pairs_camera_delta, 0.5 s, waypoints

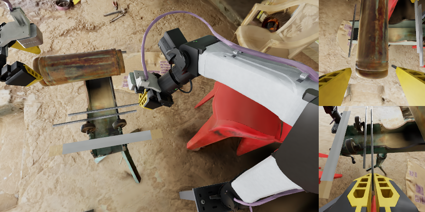R -51 -9 490, -72 50 48, -26 -84 47, 4. L -333 -115 433, 38 25 89, 34 86 -38, 93. Camera 1278, 8 -48 -88

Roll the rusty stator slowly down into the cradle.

R: position x=+1 y=-1 z=-2 rotation rx=-0.5 ry=+0.0 rz=+0.0 grip=+24 | L: position x=+12 y=+6 z=+31 rotation rx=-5.4 ry=+1.6 rz=+2.2 grip=+1
